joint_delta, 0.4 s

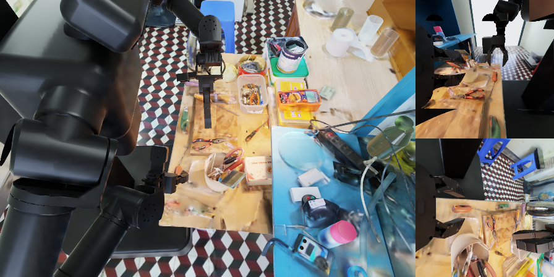R joints 32 -54 39 -145 10 44 27, 107 -50 88, 7 57 -82, 99 -13 -1, 71. L joints -24 75 -53 -118 -51 -42 -9, 244 106 180, 3 -81 -58, 2 59 -81, 30. Camera 230 -412 929, 1 52 -85, 100 -2 0

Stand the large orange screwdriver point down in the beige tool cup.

R500500500500500500500499 L622676439559733549657513
